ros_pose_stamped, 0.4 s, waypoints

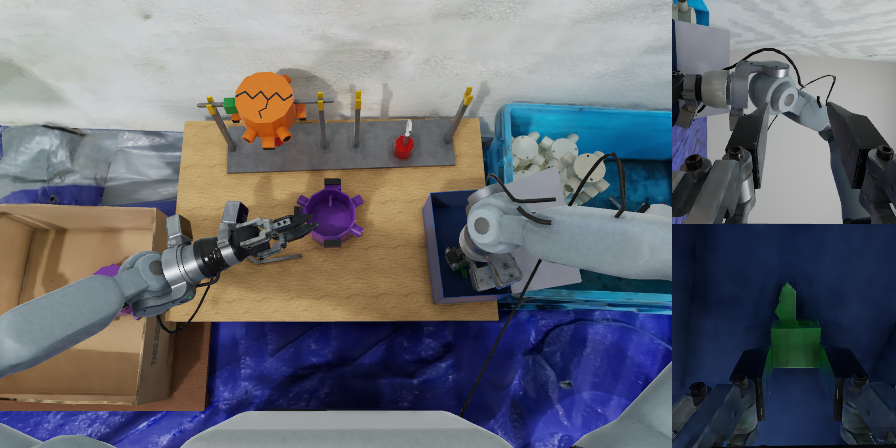R 353 -248 178, 1 0 -100, -34 94 0, 29. L 364 56 446, 28 -94 17, 6 19 98, 38. Camera 143 1 1184, 28 1 -96, 0 -100 -2
right_pose: {position: {x: 0.3531, y: -0.2481, z: 0.1776}, orientation: {x: -0.171, y: 0.985, z: 0.000, w: 0.003}}
right_gripper: {position: 0.0286}
left_pose: {position: {x: 0.3642, y: 0.0562, z: 0.4465}, orientation: {x: 0.632, y: 0.131, z: 0.067, w: 0.761}}
left_gripper: {position: 0.0379}

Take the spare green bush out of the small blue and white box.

right_pose: {position: {x: 0.3497, y: -0.2414, z: 0.2898}, orientation: {x: -0.158, y: 0.987, z: -0.003, w: 0.000}}
right_gripper: {position: 0.0000}
left_pose: {position: {x: 0.3641, y: 0.0562, z: 0.4464}, orientation: {x: 0.633, y: 0.132, z: 0.067, w: 0.760}}
left_gripper: {position: 0.0377}
